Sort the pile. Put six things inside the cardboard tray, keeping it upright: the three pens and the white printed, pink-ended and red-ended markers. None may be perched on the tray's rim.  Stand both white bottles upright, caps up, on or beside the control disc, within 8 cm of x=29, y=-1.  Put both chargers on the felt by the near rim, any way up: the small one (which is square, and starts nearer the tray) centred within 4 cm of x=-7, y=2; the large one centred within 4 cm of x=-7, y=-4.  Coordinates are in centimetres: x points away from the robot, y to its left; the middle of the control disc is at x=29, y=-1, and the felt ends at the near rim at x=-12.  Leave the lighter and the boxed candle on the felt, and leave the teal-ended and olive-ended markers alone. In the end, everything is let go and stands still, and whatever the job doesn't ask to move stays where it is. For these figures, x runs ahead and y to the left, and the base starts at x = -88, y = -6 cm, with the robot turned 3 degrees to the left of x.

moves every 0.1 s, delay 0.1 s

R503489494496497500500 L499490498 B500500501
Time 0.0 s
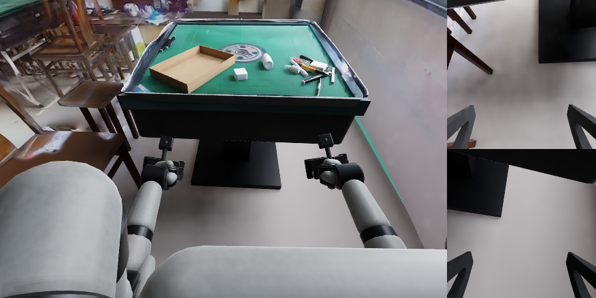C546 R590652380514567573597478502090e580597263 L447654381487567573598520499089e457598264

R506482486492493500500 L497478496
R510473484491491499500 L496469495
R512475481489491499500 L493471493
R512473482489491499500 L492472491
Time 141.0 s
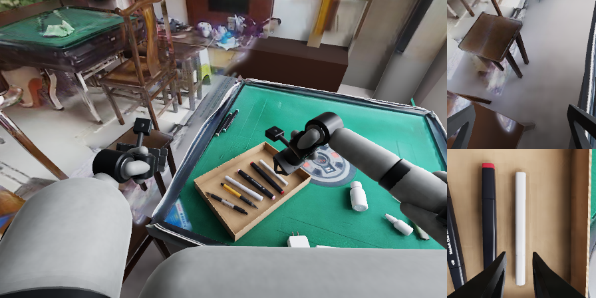C546 R548635362480594528583501555025e595573283 L442624369489565575598519497089e432592255

R531488488494507498508
R535496485493507498505
R533499483492507499507
R533499483492508499507
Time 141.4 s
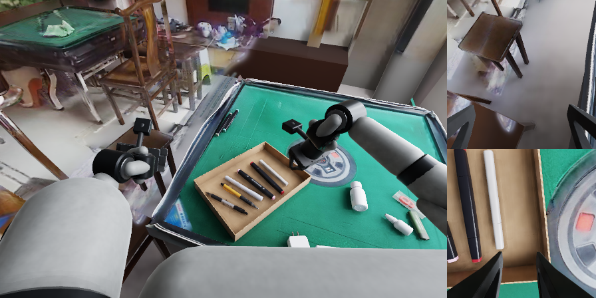C546 R561632358484596522588504547035e599573280 L442624369489565575598519497089e432592255

R534497485493509499500
R532499483491509499505
R532500482489511500505e505499496
R532500484488513500507e504486499
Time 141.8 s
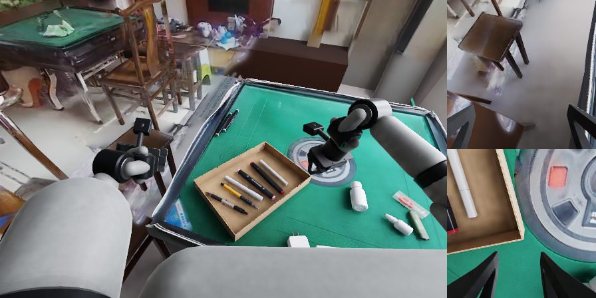C546 R574631352487598513594508533042e601572277 L442624369489565575598519497089e432591254

R534499485487514500505
R532494488487516501506
R528489489488516502500 L502497499
R525486491489516502506 L501498500
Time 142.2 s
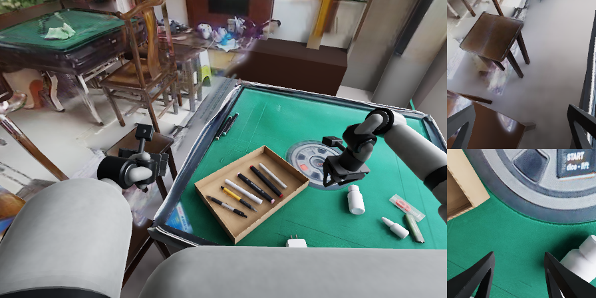C546 R586639349487599498598513516048e603571281 L441629368487565575598520500089e434591253

R522487491488516503505
R522488491489516503506 L502503499
R519488494491514504500e499468516 L502503499
R514490498494509503500 L501505500
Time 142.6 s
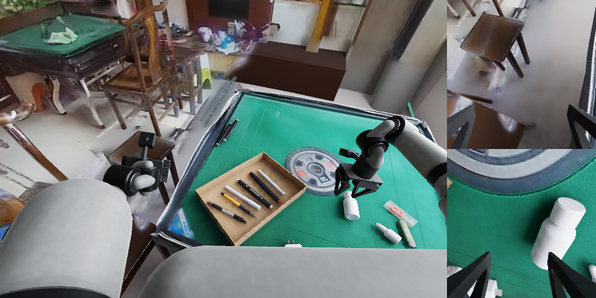C547 R594652341481597484598518489055e598575283 L438643366487565575598520500089e432599250

R510498498496507503500 L501508499
R506503498496506503500 L500506499
R505504497496506503500e492481515 L500503500
R504501499497504503500e492478516
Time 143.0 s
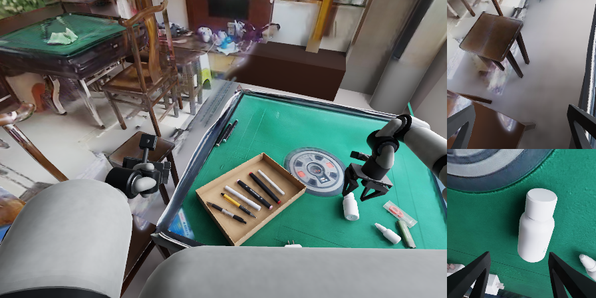C547 R599655338476595479596520478055e596570288 L438645366487565575598520500089e433600250

R505497505499504502500
R504496505500503501500
R497501502
R495504502e490490509
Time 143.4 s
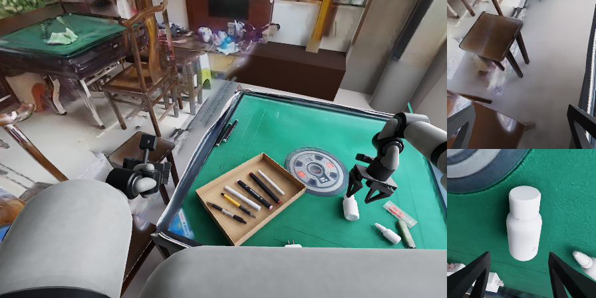C547 R601655339475594479595520475055e594565292 L438646366487565575598520500089e433600250

R497506501e488488512
R498500503
R497495507
R497496504
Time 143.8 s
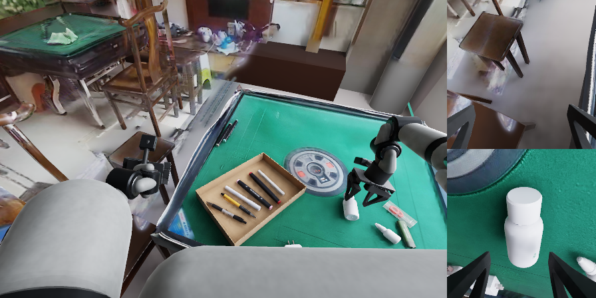C547 R600657339474594479595520475055e591563294 L438646366487565575598520500089e433600250

R498498502
R497498501
R498498501
R499498501
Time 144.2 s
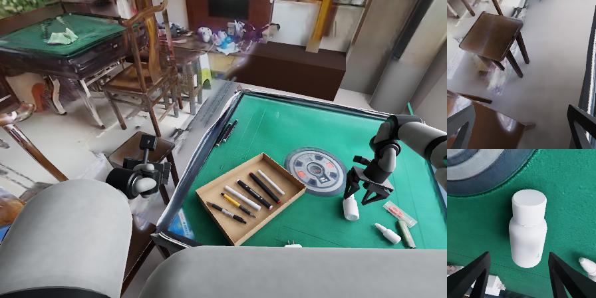C547 R599657339473594479594521474055e591563295 L438646366487565575598520500089e433600250

hold
hold
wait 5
R500510502500499501500
R501522504
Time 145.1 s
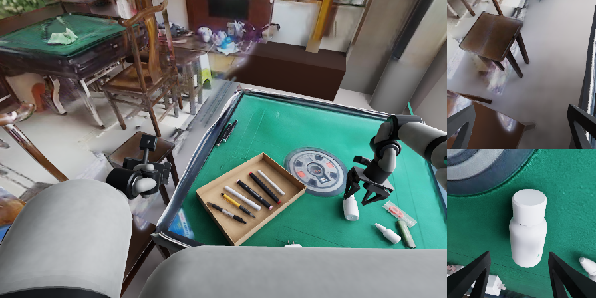C547 R602657340475595480595520476055e590564295 L438646366487565575598520500089e433600250

R496526500
R490528493497499502500e479519509
R493522493497499502500e483512507 Le498505499
R495513496 L498500499
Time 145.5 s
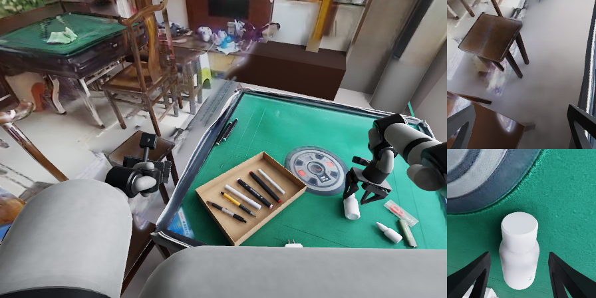C547 R602662340474594479595520476055e585567298 L439645366488565575598520499089e433600250

R494506499500500501460 L498498499
R495504500500500501460e496501502 L498498500
R498503497499500500460 L498497500
R498504497499500500464
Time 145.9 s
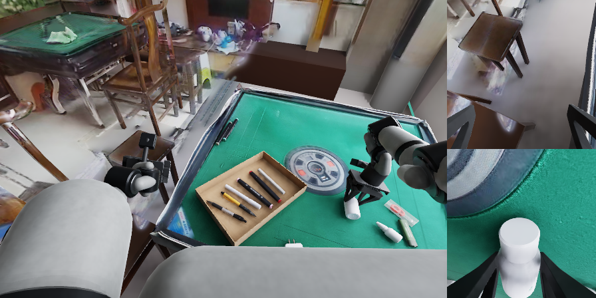C547 R601663341474594479595521476037e583568298 L439644366488565575598520499089e432599250

R498504497499500500464
R498503498500500501464
R500496498
R500490499
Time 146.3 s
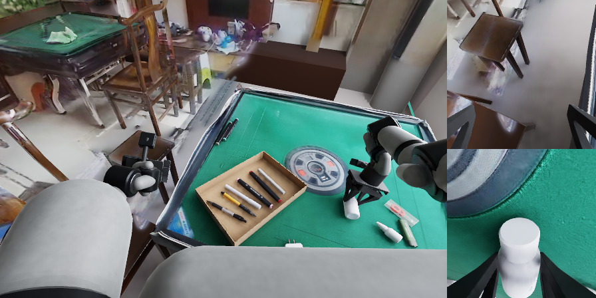C547 R600663340473594479595522476037e582565300 L438643366487565575598520500089e432599250

R501481500
R499474506
R498467508
R497464508
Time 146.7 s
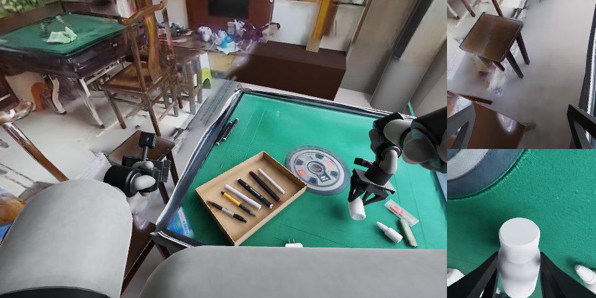C547 R601655339474594478595521476037e578554304 L438643366487565575598520499089e432599250

R497477506
R498491506
R498500502
R498502500
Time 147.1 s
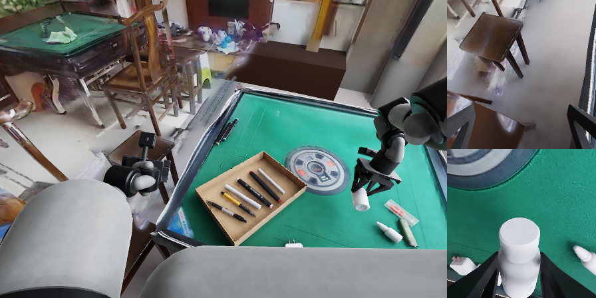C547 R601649340473594479595522476037e576548306 L438643366487565575598520499089e432599250

R498501501
R499501501
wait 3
R494501514500496500490
R488501528500492500490
R487501529500491500490
R491504525502491499490
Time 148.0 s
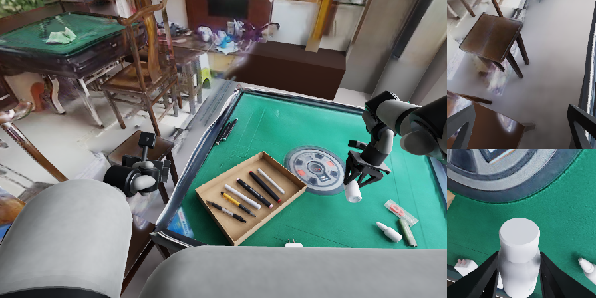C547 R595647351474594478596523487037e577555305 L438643366487565575598520499089e432601250

R494508525504492497490 L500504501
R488507532509491498490e485508508 L501507500
R482503539514489499490e483488510 L501503500
R485498538516490498490 L500496500
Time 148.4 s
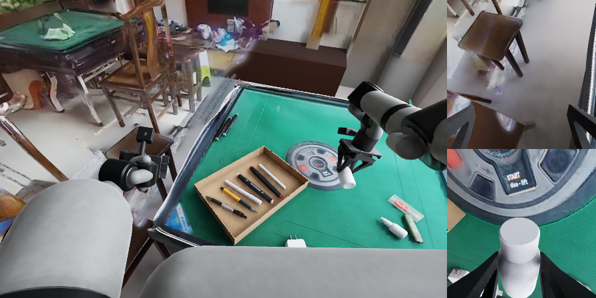C545 R594637369479597485598521501037e577547314 L441632374487566574598520499089e434592259

R488495536517491499490 L500494500
R490496530518492499490 L500495500
R491497524518493500490
R492496520519495500490
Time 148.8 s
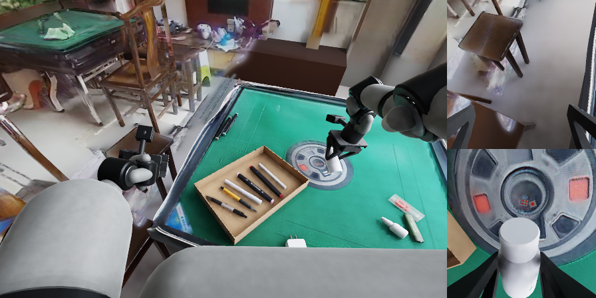C545 R591636380481598507597518518037e570537317 L441630374487565575598520499089e434592259

R493495519519496501490
R494497517517497502490
R496495508511498501490
R499497504510499501490e516484499 L502499499
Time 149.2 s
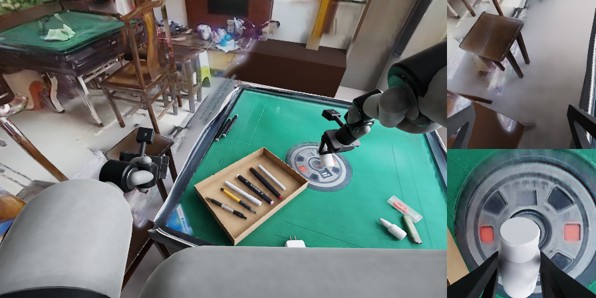C545 R587638388478593528595515528037e568532317 L440632374487565575598520500089e434590259

R502496499509499499490e516483498 L502499500
R505497503509499501490 L503502500
R505496501505500501490 L502502500
R504497500 L501505500
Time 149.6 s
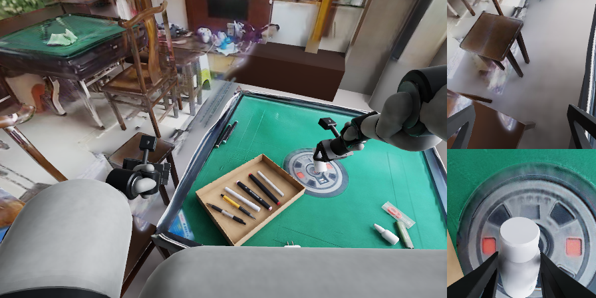C546 R584651383476589539594512531037e568542310 L437643368488565575598520499089e430597252

R502499499 L501508499
R502499499 L500505500
R503500499 L501504500
R503499499
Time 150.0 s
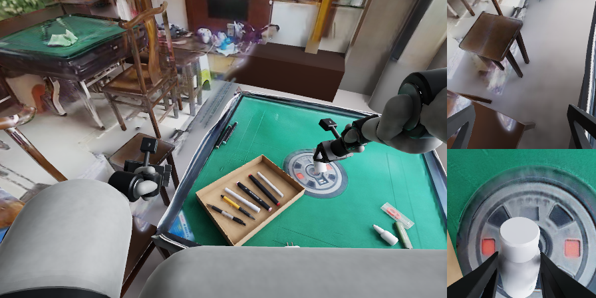C546 R585651384475589539594513531037e569542311 L438645369488565575598520499089e432596254

R503499500
R502499500
hold
hold
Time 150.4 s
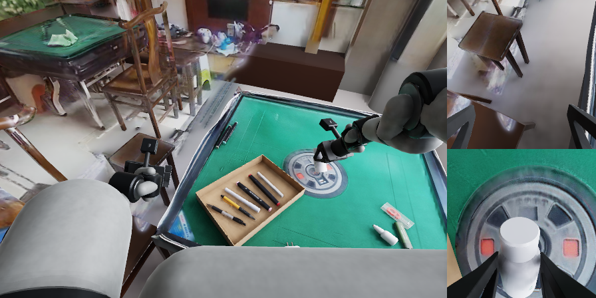C546 R585651384476589539595512530037e569542311 L438646369488565575598520499089e432596254

hold
R502499501e501500500
R504499504e502503499
R507500507501501499490e503507499
R510500511502501499490e505511498
R512502512502502499490e506516497
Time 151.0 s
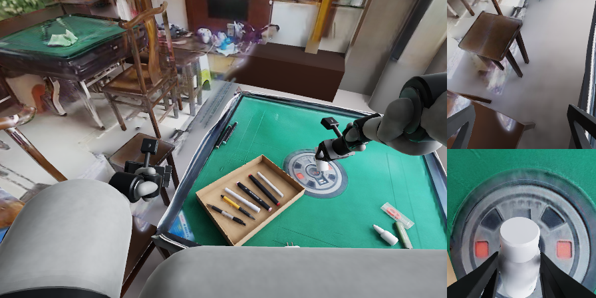C546 R587651386477589540595511529037e570544311 L438646369488565575598520499089e432596254

R514502513502502498490e508519495
R514502514502502498490e508522494
R513501514e509525492
R512500513502502499490e510527490
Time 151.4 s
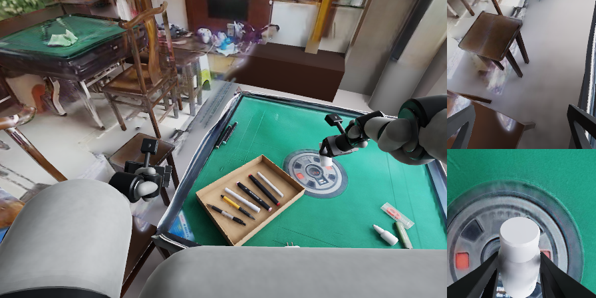C546 R594651393482588543596506527037e574553308 L438646369488565575598520499089e432596254

R509501510502501499490e510527489
R506501508502500499490e509528487
R503500506e509529486
R499500503502499500490e509528484
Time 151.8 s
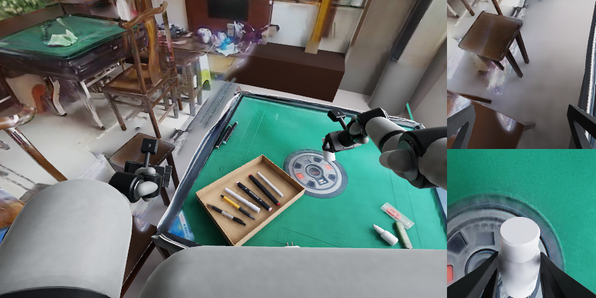C546 R598650397485587546597503526037e577564303 L438646369488565575598520499089e432596254

R492500500e510527482
R487500496501498501490e509526481
R486499494501498501490e508525481
R484498492501497501490e507522481
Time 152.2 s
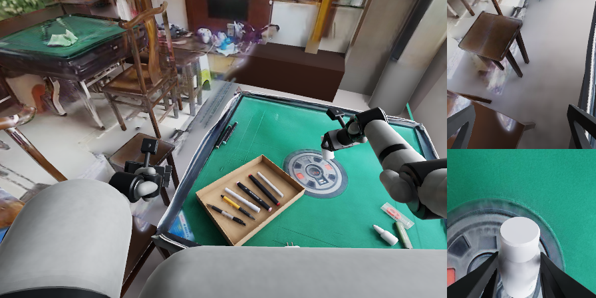C546 R595648398484586549596502528037e580574297 L438646369488565575598520499089e432596254

R481499490500497501490e505521482
R479499488500496502490e505518482
R478499488500496503490e505516483
R480499488500497503490e504513485
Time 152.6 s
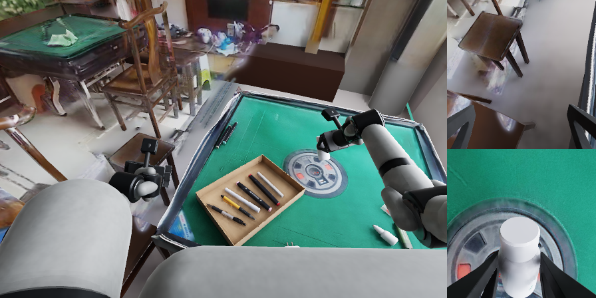C546 R589646394482585549595502532037e582582290 L438646369488565575598520499089e432596254

R481499489499497503490e502510488
R484499491499497502490e502507491
R489500494e501504494
R493500497e501502497
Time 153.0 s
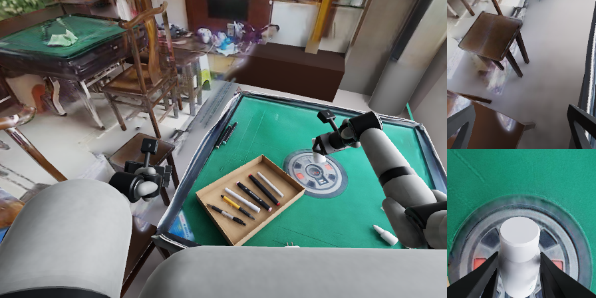C546 R584646391480585548594503534037e583585287 L438646369488565575598520499089e432596254

R495500498
R495500499
R494499499
R494500499
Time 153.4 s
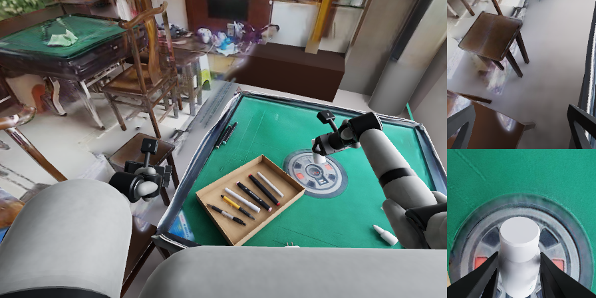C546 R584646391479585548594503534037e583585286 L438646369488565575598520499089e432596254

R496499499
hold
hold
hold
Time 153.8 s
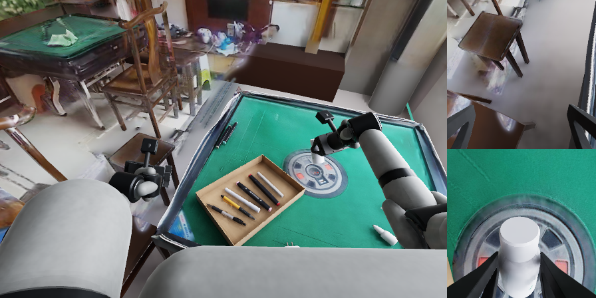C546 R583646391478585548594504535037e583587284 L438646369488565575598520499089e432596254

hold
R500501501507500502490
R499503501514501504490
R502508498518502506490
R503511496518502506490
R502509498518502506490
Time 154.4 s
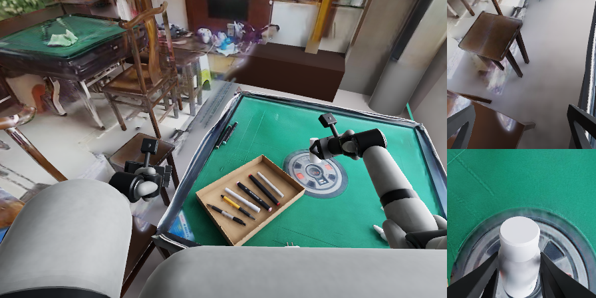C546 R582648391473571565593503536037e581594276 L438646369488565575598520499089e432596254

R500505500519502506490
R500504501519502506490
R502505500519503506490
R503508499518503506490
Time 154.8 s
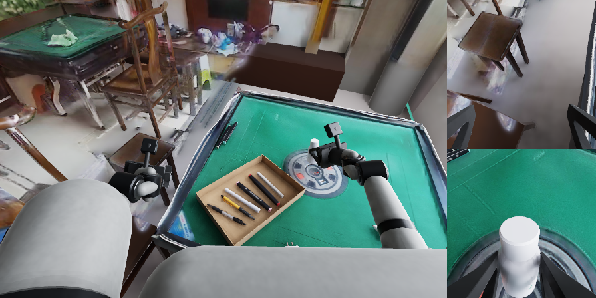C546 R582648392469547582594500535037e577600269 L438646369488565575598520499089e432596254

R501509498517503507490
R501508499512502505490
R501507500507502503490
R501506502505501502490
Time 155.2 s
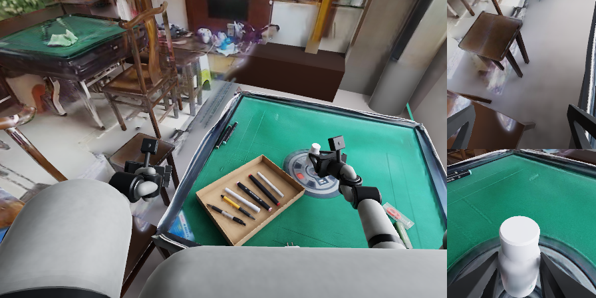C546 R582653390469531590594500533037e573602269 L438646369488565575598520499089e432596254

R502501504505501502490
R501497504
R501495503
R501496503
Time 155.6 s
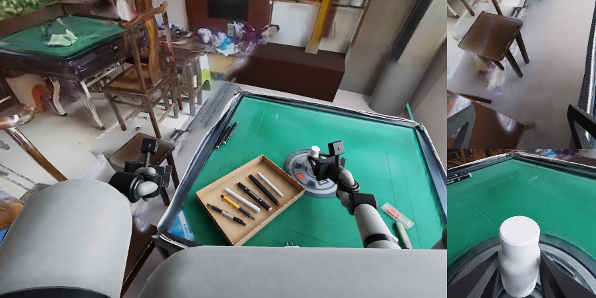C546 R582655391469527591595501532037e572601271 L438646369488565575598520499089e432596254

R502497502
R502496502
R502497501
R501498501
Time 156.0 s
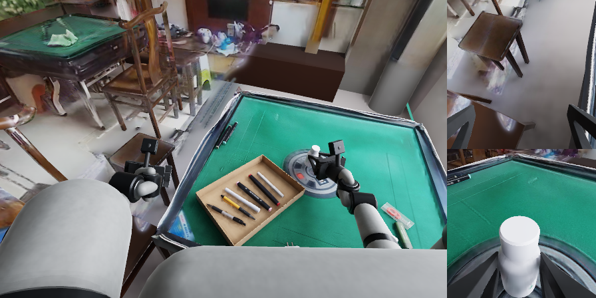C546 R582654391469526591595501532037e572601272 L438646369488565575598520499089e432596254

hold
hold
hold
hold
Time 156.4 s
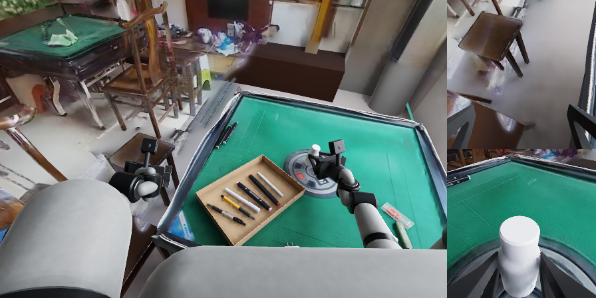C546 R583654391469526591595500532037e572601272 L438646369488565575598520499089e432596254

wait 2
R500501500499500499490
R501504499
R501505499
R500506500
R500504501
R500503501
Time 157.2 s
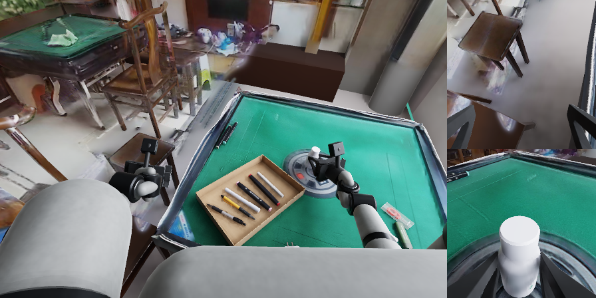C546 R583656391469527591595501532037e572600273 L438646369488565575598520499089e432596254

R500504500
R500500500
R500500500500500500490
hold
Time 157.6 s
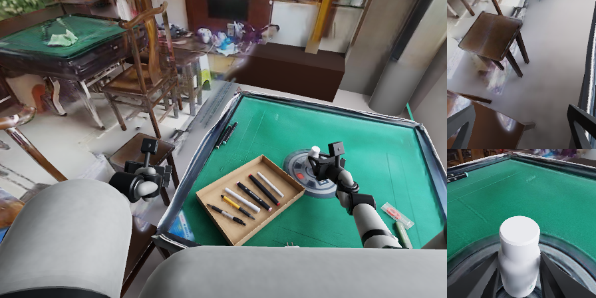C546 R583656392469526592595500532037e572600275 L438646369488565575598520499089e432596254

hold
hold
hold
R499500500500500500527
R499500500500500500527
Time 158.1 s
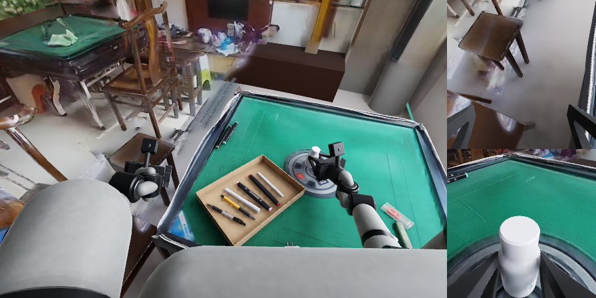C546 R583656392470525592595500531038e572600275 L438646369488565575598520499089e432596254

R500500499500500500524
R500500500500500500506
R500499500
hold
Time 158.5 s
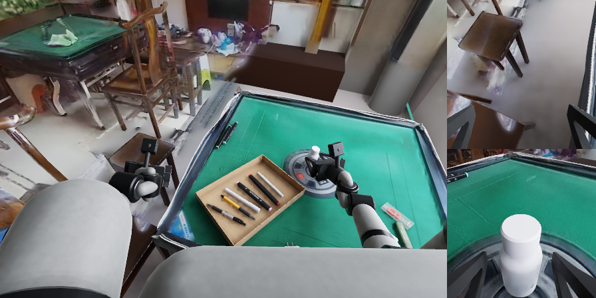C546 R583656392470526592595501531062e572600275 L438646369488565575598520499089e432596254

hold
R504494490
R508489480
R514493468494499498500
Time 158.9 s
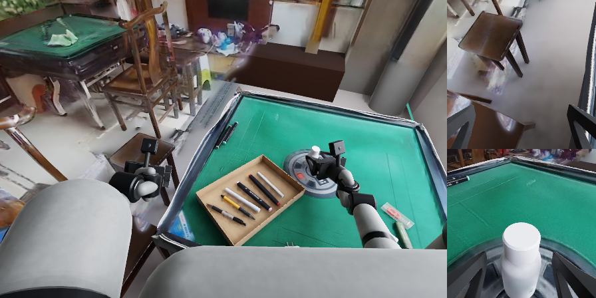C546 R584651390470523592595499532062e573602269 L438646369488565575598520499089e432596254

R516502461487498496500
R515500463487498496500
R513498468486497495500
R515500470483496494500
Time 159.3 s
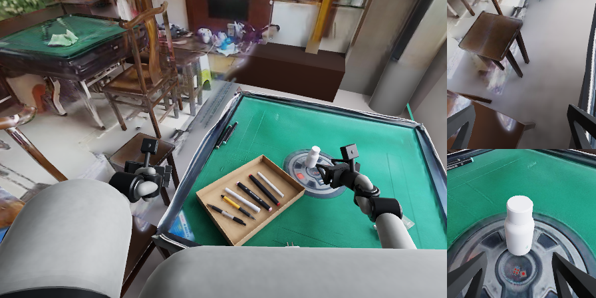C546 R589651376469542585594500535062e579604254 L438646369488565575598520499089e432596254

R516499471482496493500
R516498472482496492500
R514499472482496492500
R515500471481496491500
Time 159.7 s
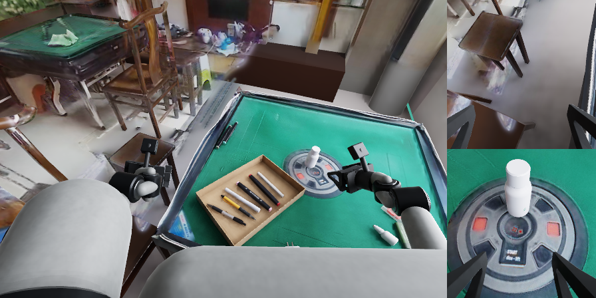C546 R595650366469565570592500540062e588601248 L438646369488565575598520499089e432596254

R516499472482496491500
R516499472482496490500
R516499473482496490500
R515499473483495490500
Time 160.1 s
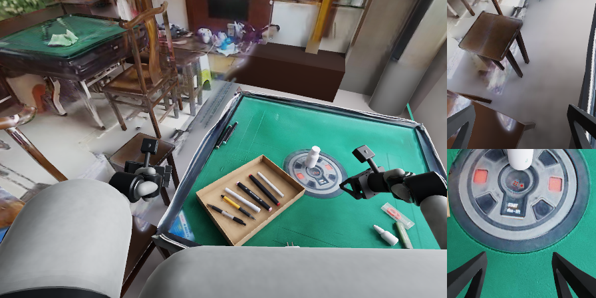C546 R602651354476584549590501544062e598594247 L438646369488565575598520499089e432596254

R515497475483495490500
R516498474483496489500
R516498474483496489495
R517498474483495489495
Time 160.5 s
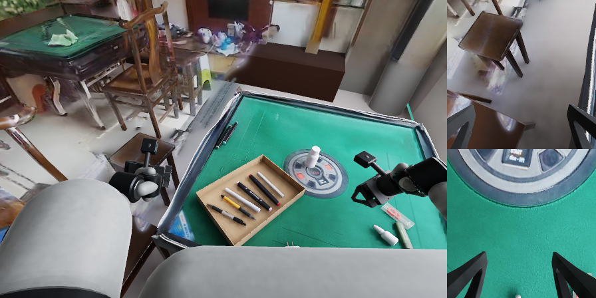C546 R607652343485596526587501549061e607584250 L438646369488565575598520499089e432596254

R518498474483495489493
R519497475484496488500
R521498474484497488495
R521498474484497488500
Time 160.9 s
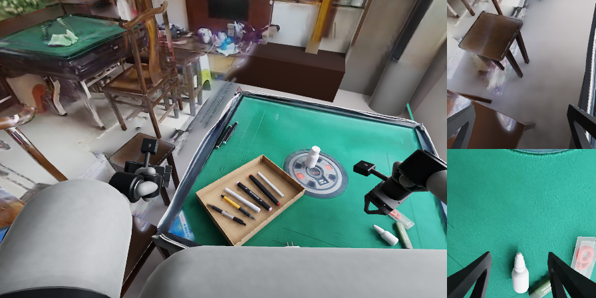C546 R611652332498600501583501555053e613573255 L438646369488565575598520499089e432596254

R521497476485497487500
R519496480487497488500
R514495488491499492500
R512499491494499494495
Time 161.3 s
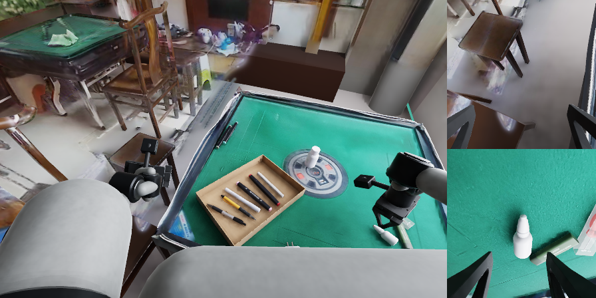C546 R617653322512598482581501559051e614566261 L438646369488565575598520499089e432596254

R510503492494499495495
R506506489494499496500
R503506492495500497500
R504503495497500497500
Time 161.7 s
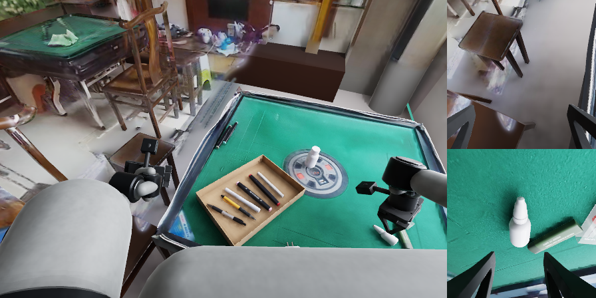C546 R620655319518595475580501560046e614564264 L438646369488565575598520499089e432596254

R504502496497500497500
R502504497
R500506498
R500506499
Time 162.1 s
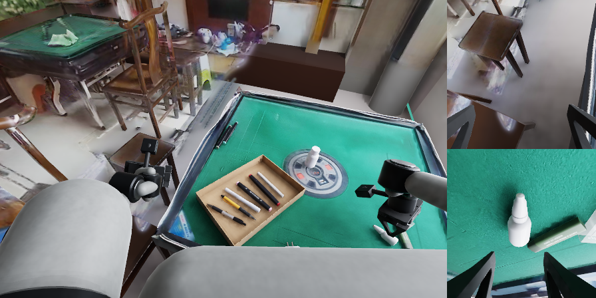C546 R621656319520594473580501560046e613565266 L438646369488565575598520499089e432596254

R501504499
R501502498
hold
R501501498
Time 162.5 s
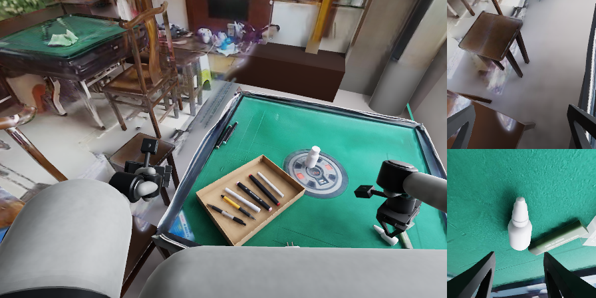C546 R620657318520594472580501560046e612565266 L438646369488565575598520499089e432596254

R501501498
R501501498
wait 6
R500511500501500500505
R500523499501501500505
R498525497
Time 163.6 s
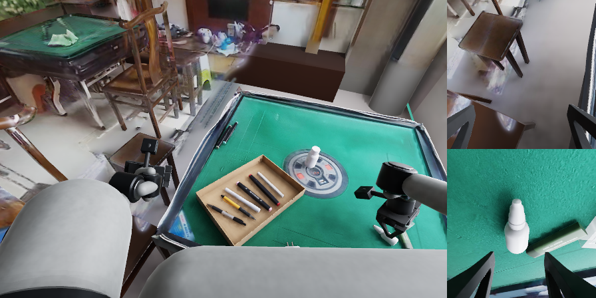C546 R622661319521594473581499559050e611568266 L438646369488565575598520499089e432596254

R496519497
R498509503
R501503504
R500500503501500500460
